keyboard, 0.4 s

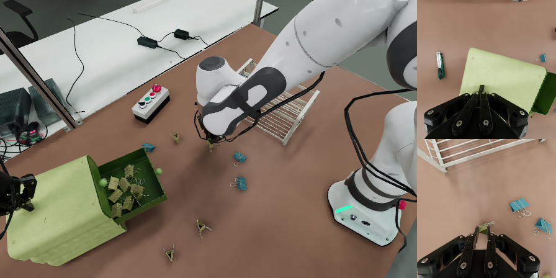R 9 725 493, 0 100 0, 60 0 -80, 25. L -437 546 173, 1 100 0, 72 -1 69, 0. Camera 780, 0 83 56, 100 0 0

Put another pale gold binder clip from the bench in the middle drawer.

R> a64 r68 s44 q13 x25 L> x1
